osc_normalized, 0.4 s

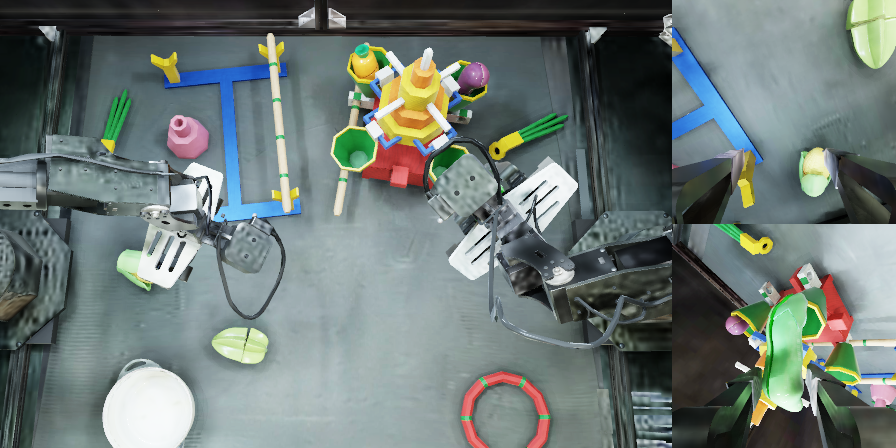R 86 -196 213, 72 15 -68, -58 67 -46, 32. L 33 169 112, -4 4 -100, -93 36 5, 60. Camera -151 -21 908, 26 0 -97, 0 -100 0

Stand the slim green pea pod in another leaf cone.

[0.037, -0.042, 0.088, 0.220, -0.139, -0.161, 1.00, -0.103, 0.264, -0.146, 0.271, -0.154, -0.021, -0.99]
